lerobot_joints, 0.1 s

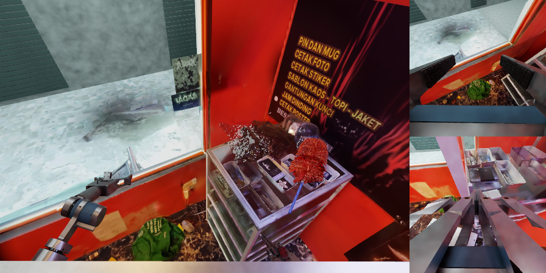R joints 72 -84 -100 -78 -133 -10 132, 346 -258 116, 76 24 -61, 31 -95 0, 0. L joints -81 -90 103 -101 17 45 -19, 579 403 254, 75 2 -66, 1 -100 -2, 92. Torso joints 331. Base. Camera 50 -2 1038, 71 1 -70, 0 -100 -1
{"right_j1.pos": 72.3, "right_j2.pos": -83.5, "right_j3.pos": -99.5, "right_j4.pos": -78.1, "right_j5.pos": -132.7, "right_j6.pos": -9.9, "right_j7.pos": 131.5, "right_grip.pos": 0, "left_j1.pos": -80.7, "left_j2.pos": -89.8, "left_j3.pos": 103.3, "left_j4.pos": -101.1, "left_j5.pos": 17.2, "left_j6.pos": 45.5, "left_j7.pos": -19.0, "left_grip.pos": 99, "t1.pos": 331.0, "forward.pos": 0.0, "left.pos": 0.0, "turn_left.pos": 0.0}

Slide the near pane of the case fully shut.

{"right_j1.pos": 71.6, "right_j2.pos": -82.5, "right_j3.pos": -100.2, "right_j4.pos": -78.6, "right_j5.pos": -131.8, "right_j6.pos": -9.4, "right_j7.pos": 131.7, "right_grip.pos": 0, "left_j1.pos": -80.7, "left_j2.pos": -89.8, "left_j3.pos": 103.3, "left_j4.pos": -101.1, "left_j5.pos": 17.2, "left_j6.pos": 45.5, "left_j7.pos": -19.0, "left_grip.pos": 99, "t1.pos": 331.0, "forward.pos": 0.0, "left.pos": 0.0, "turn_left.pos": 0.0}
